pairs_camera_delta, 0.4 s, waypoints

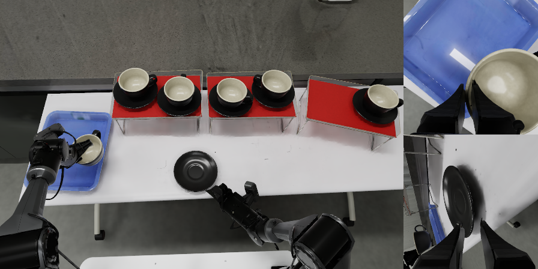R 48 192 911, -55 -33 77, 30 77 56, 21. L -410 77 864, -20 18 96, 79 -55 27, 7. Camera 936, 3 -48 -88

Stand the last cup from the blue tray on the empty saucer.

R: grip=+1 | L: position x=+161 y=-3 z=+12 rotation rx=-0.9 ry=+13.7 rz=+25.5 grip=-7
